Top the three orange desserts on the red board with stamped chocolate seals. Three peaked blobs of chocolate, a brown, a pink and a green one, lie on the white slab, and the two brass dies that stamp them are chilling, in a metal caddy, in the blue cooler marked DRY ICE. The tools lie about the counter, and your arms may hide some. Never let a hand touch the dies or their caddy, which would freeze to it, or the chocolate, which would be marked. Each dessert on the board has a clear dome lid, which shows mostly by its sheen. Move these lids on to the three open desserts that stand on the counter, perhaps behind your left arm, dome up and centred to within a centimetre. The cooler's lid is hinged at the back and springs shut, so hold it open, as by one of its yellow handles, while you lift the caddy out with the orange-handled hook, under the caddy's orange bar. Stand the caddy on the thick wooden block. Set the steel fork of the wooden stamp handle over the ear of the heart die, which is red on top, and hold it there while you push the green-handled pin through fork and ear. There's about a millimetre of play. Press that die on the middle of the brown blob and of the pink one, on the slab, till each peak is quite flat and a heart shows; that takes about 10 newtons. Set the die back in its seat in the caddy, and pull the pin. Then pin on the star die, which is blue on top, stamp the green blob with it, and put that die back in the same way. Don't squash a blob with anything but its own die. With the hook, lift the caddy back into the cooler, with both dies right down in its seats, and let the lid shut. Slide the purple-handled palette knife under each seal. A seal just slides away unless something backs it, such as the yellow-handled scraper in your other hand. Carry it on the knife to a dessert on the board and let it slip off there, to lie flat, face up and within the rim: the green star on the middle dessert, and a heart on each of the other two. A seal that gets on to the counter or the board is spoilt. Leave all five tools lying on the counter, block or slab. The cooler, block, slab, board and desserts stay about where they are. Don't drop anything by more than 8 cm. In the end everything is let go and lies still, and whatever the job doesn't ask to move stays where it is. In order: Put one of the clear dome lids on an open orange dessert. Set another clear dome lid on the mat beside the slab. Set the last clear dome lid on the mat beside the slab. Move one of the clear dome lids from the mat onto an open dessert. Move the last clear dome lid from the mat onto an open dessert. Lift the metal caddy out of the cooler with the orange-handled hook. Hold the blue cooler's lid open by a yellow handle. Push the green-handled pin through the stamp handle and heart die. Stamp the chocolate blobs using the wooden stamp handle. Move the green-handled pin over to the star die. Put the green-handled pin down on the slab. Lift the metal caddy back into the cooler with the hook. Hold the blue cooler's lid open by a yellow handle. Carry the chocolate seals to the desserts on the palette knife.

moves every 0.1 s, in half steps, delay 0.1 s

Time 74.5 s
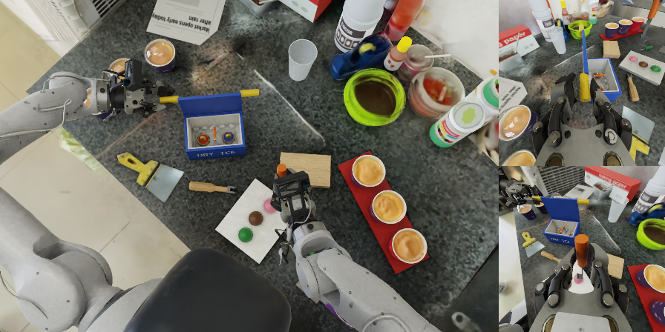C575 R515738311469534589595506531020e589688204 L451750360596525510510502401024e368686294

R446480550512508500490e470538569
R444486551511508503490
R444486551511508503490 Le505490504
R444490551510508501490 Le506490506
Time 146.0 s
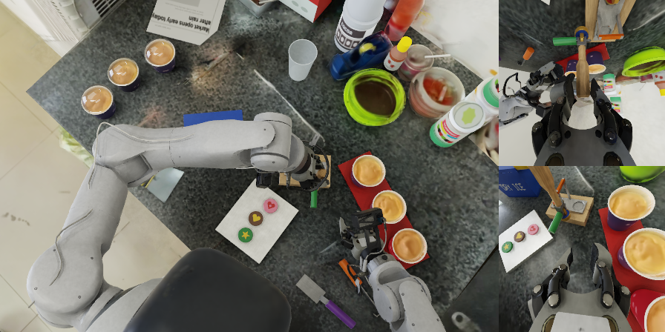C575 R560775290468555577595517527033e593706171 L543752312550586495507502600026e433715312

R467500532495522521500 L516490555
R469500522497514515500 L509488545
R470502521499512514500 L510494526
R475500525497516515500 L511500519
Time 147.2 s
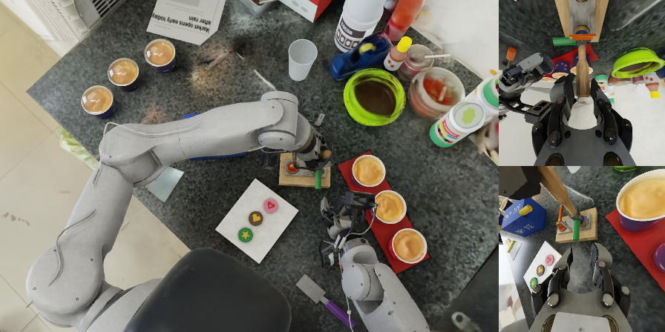C575 R550775301477552583591542498033e592712181 L546755324551586495506502600026e437714311

R490500510500506504500 L503494501
R488500507498504505500 L501494502
R490500503 L500496500
R495500503
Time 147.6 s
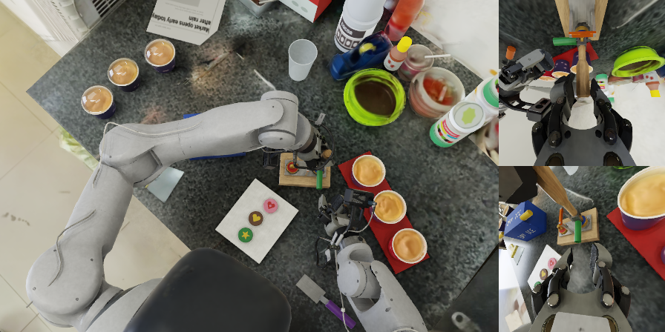C575 R549775303479552583589545494033e592713182 L546754324551586495506502600026e437714311

R496502500
hold
hold
R496504505 L499504503501500497490
R496506509 L498506505
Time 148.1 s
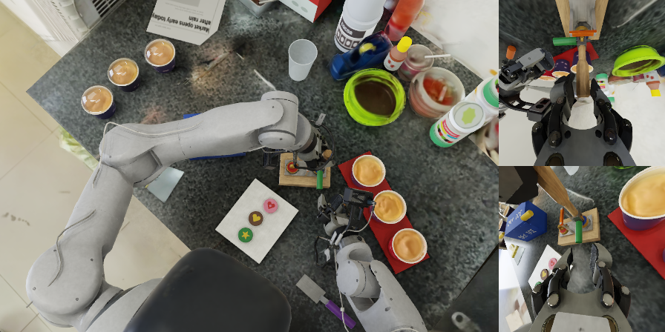C575 R548775303479552583589546494033e592714183 L546754324552585496506501600026e437714311

R497508511 L497512504
R497508511 L498514501
R493510516 L497516499
R493512520 L497518499
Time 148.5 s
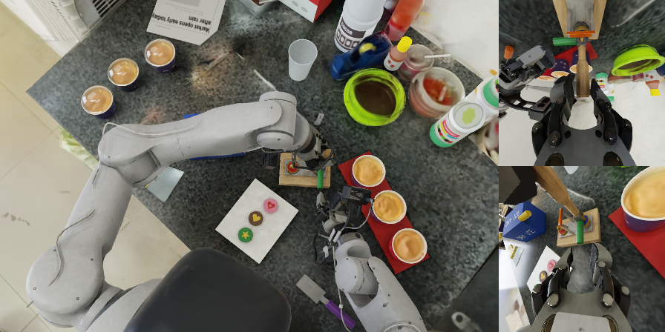C575 R548776305479552583589545494033e591715185 L546755324553585496506501600026e436714311

R493514524 L498512501
R493512524 L498506501
R493510520 L498504501
R495506512 L500504500e500512496
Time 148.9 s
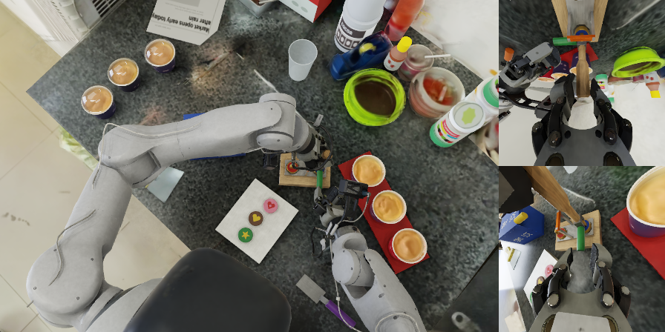C575 R547779309479552583589545494033e590716190 L546756324553585496506501600026e436715311

R496506509 L500504500e500512496
R497506511 L501502497
R495506512
R495506512
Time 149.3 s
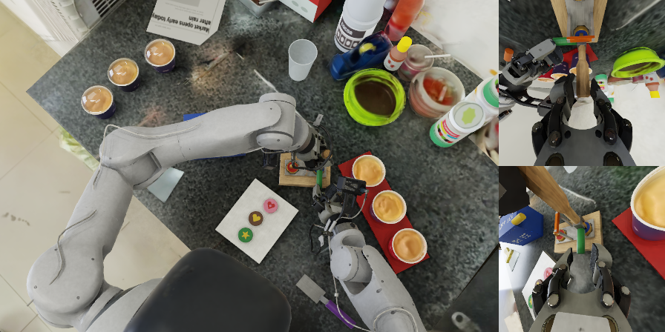C575 R546780311479552583589545494033e589717192 L546756325553585496506501600026e436716311

R495506512
R497504511
R498502508
R497500504501500502467
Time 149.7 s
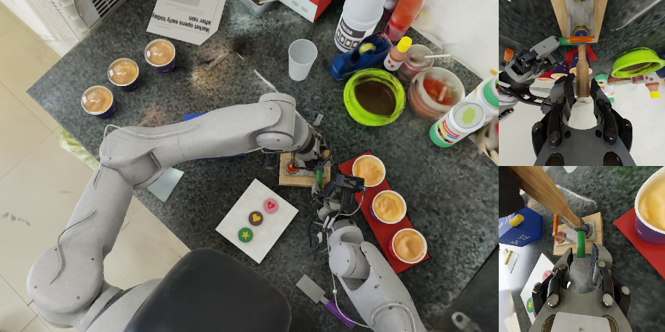C575 R546781313479552583589545494033e589718194 L546757325552585496506501600026e436716311

R498500501501500502467
R500500500500500500479
R501500502500500500484
R501500502500500500484
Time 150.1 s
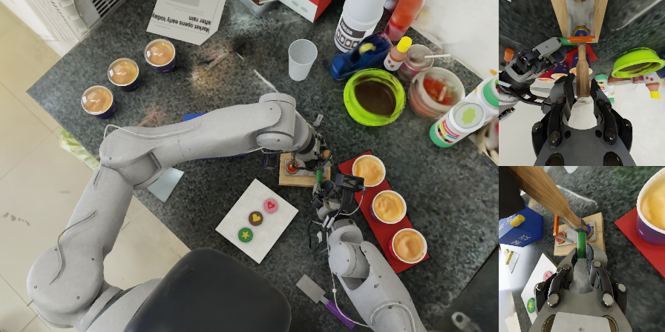C575 R545781313478551583589546495016e589718193 L546757325552585496506501600026e436716311

R500500500500500500484
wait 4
R499500487
R499500473
R499500464
R499502464
R499502464
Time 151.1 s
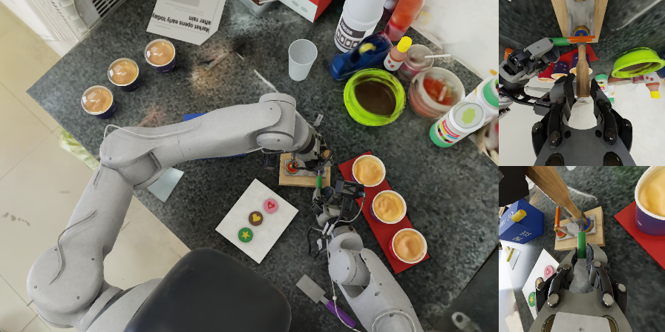C575 R545781308478551583589546495016e590718190 L546757325552585496506501600026e436716311

R499502464
R499496448500496496490
R497490433500492491490
R500490429500492491490
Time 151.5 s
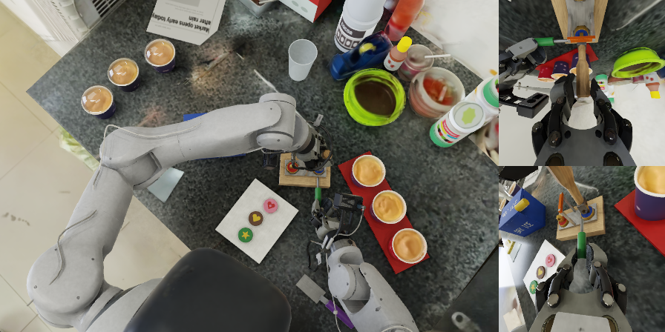C575 R544780299477552583590544497016e591716183 L546757325552585496506501600026e436716311

R500494434499486482490 L500480500
R498500435496480472490 L498458501
R495498437496478472490 L478450498500500484490
R496498438496476472490e497482449 L457456492500500470490
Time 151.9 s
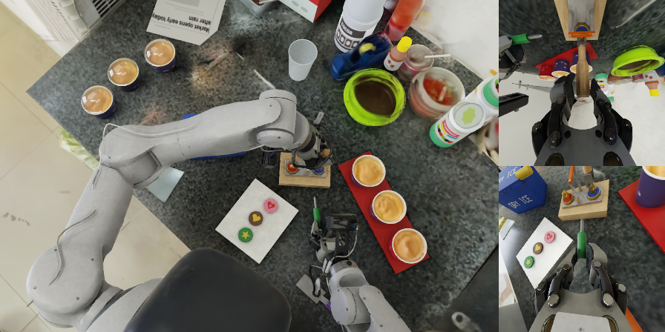C575 R543780286475556579595530508016e592711172 L546752324554584495507501600026e434715311

R498498437495476471490e494484448 L434476493498498467490
R498498437496478472490 L433480486497498465490
R496508438497478474490 L429482487498498467490e383544466
R497520440497480474490 L429482487498500467490e387540457
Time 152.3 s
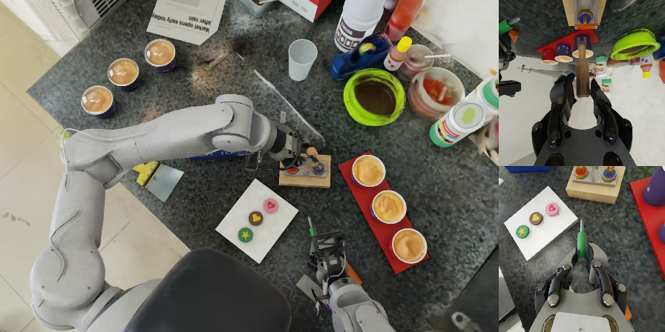C575 R542780273474564573596510526016e591708164 L534745322573568495506500600026e412721310

R498538460498488483490 L431482487497498465490
R498552480499494494490 L431482490497498465490
R500544491 L457494492539522479490
R497528495 L481506499580542492490
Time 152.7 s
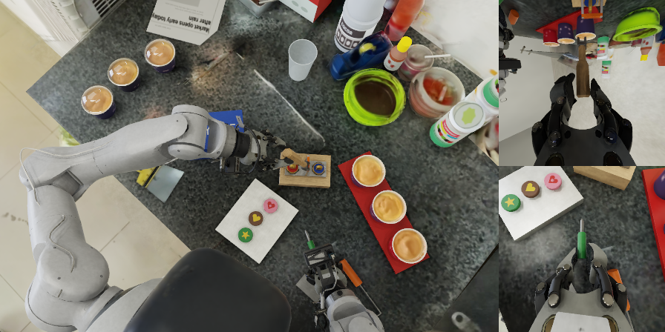C575 R542787266475567570594500533016e591707161 L522740320588547495509494599026e392724302

R497512499498500501522 L498502496591548496490
R499506498498500501522 L498500501591546496490
R500502500500500500518 L498500501591548496490
R502502499499500498505 L498500501591548496490
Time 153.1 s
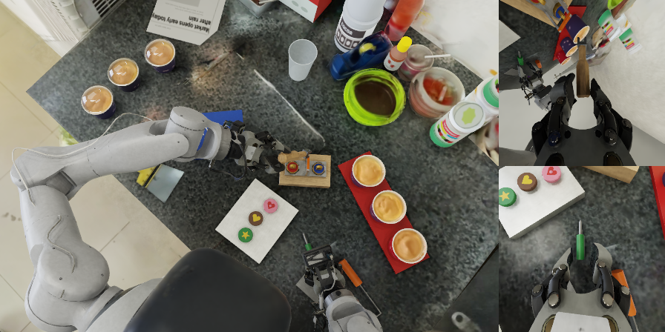C575 R541789266475567570594500533035e591708161 L521740319588546495538435566026e389722302

R505472497494498497509 L498502501588546497490
R511444494490496494509 L498502501585544497490
R514440504494498494505 L498500501558530498490
R522464499488496491500 L496502502563532498490
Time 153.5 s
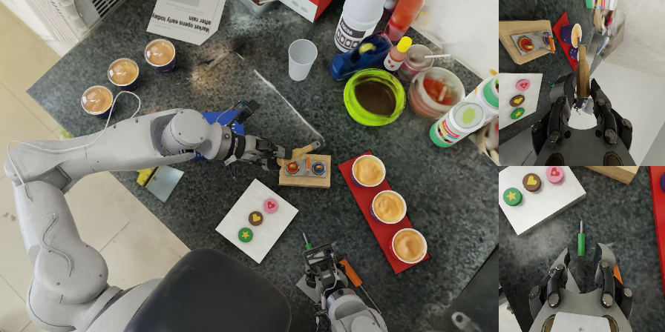C575 R542784265475572565594500535045e591706160 L521740319589546495546411503026e388717304

R527480492476492486500 L498500501585544497490
R534486495474492482500 L496502502592548497490e500486504
R533490498475490484500 L499500503591548496490e502492504
R532496496473490485500 L499500503591548496490
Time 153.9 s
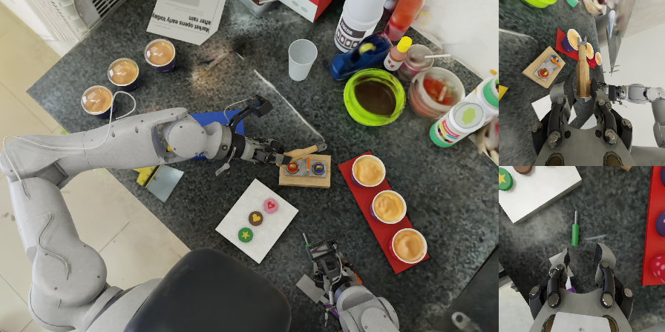C575 R547781262480584550592498540045e592703163 L521740319589546495533430437026e387713305

R533496498472490483500 L498502501591548496490
R530498497472490483500 L497500504591546496490
R532498496475490484500e505502547 L497500504591546496490
R526498497479490486500e504504541 L474516498552528499490
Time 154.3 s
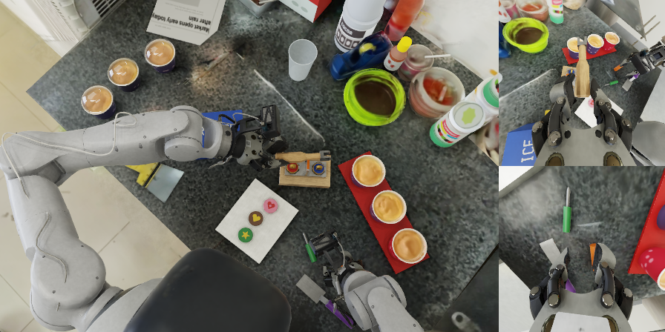C575 R554781259487595529588497547045e593701171 L521741319588546495500489401026e387710306

R520502498481492490500 L450532493511506503490e460498477
R519504497481494490500 L437546493498500505490e451496470
R514500501489496492500 L462528493
R511500499489496492500 L460526494500500504490
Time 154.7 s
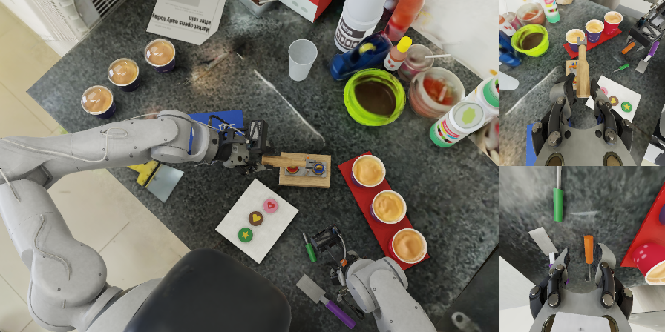C575 R559781258494599515585497552045e594701179 L512746319587548495493502400026e380708302

R517502493484494491500 L449532489
R519502494481494490500 L436544492500500504490
R513502499487496493500 L459532493
R513502499490496494500e499478530 L459530493497500504490
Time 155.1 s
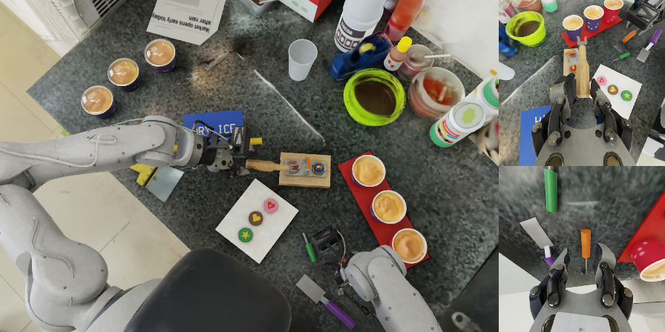C575 R562782256499600504584499555045e594700185 L503753318586550495493502400025e374704298

R517504493484494491500e498470538 L449534489499502503490
R524502494482492487500 L436546492499500507490
R515500499489496492500 L459530493
R505500502 L461528492
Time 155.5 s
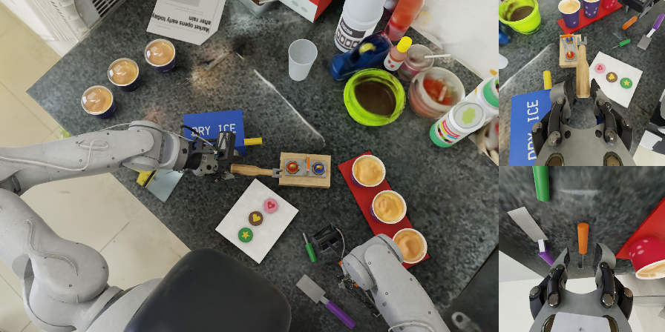C575 R565782255505600494581500558045e593696191 L493759316585553495492502400025e369700294

Re498472513 L450534489499502503490
Re498466513 L437546489499502507490
R506496503 L458530494
R504498503 L458530494
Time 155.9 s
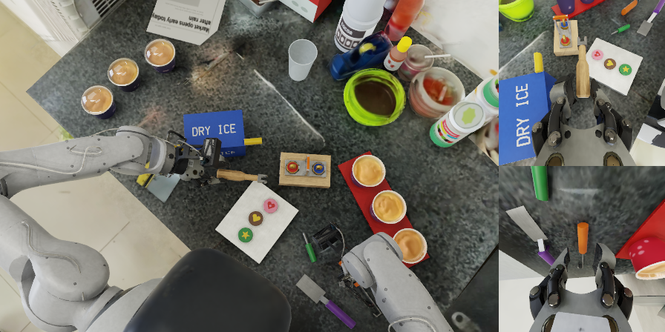C575 R565782255505600493581500558045e593693193 L484766315584554494491502400025e365696291

L448536492499500503490
Re496476509 L434548493498500508490
Re495470512 L458528494
R505496502 L460530494
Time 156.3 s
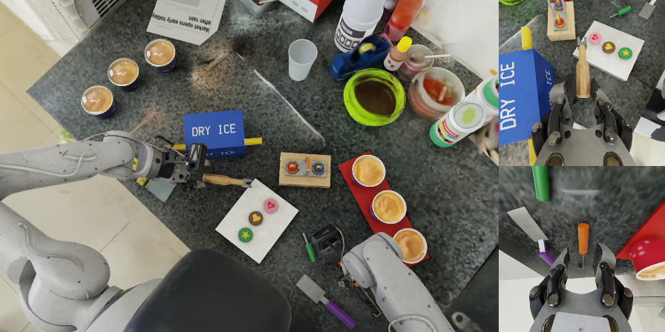C575 R565783255505600493581501558045e592691194 L474772313582556493491501400025e363693288

L458536494499500503490
L453544494
L465532494
Re496478509 L477530496
